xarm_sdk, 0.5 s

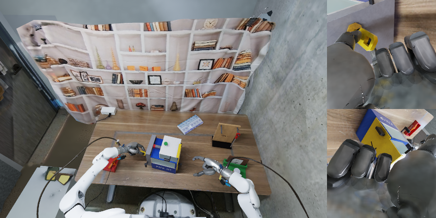R 340 -163 297, -12 74 -66, -97 5 24, 93, tips -71 -102 236, -71 -215 237, -21 -135 138, -1 -137 134, 13 -143 127. L 496 187 162, -37 -83 -41, 75 0 -66, 7, tips -58 157 213, -58 173 213, -33 154 123, -15 157 118, 1 164 112. Camera -62 9 1343, 64 3 -77, 4 -100 -1
right.set_servo_cartesian([339.9, -162.7, 297.3, 160.2, 45.2, -107.5])
right.set_gripper_position(831)
right.move_thumb(-71.4, -102.2, 235.9)
right.move_index(-70.7, -214.7, 236.6)
right.move_middle(-20.7, -135.0, 138.2)
right.move_ring(-0.7, -136.7, 133.8)
right.move_little(13.4, -142.8, 127.1)
left.set_servo_cartesian([495.9, 187.0, 161.6, -121.9, 38.6, 134.6])
left.set_gripper_position(61)
left.move_thumb(-57.9, 156.8, 212.9)
left.move_index(-57.9, 172.7, 213.0)
left.move_middle(-32.7, 154.0, 123.4)
left.move_ring(-14.6, 157.3, 117.7)
left.move_little(1.1, 163.8, 112.4)

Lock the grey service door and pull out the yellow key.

right.set_servo_cartesian([340.0, -162.7, 297.2, 160.2, 45.1, -107.5])
right.set_gripper_position(846)
right.move_thumb(-71.3, -103.0, 236.1)
right.move_index(-70.4, -214.1, 236.7)
left.set_servo_cartesian([494.7, 188.0, 161.1, -140.5, 54.6, 121.2])
left.set_gripper_position(0)
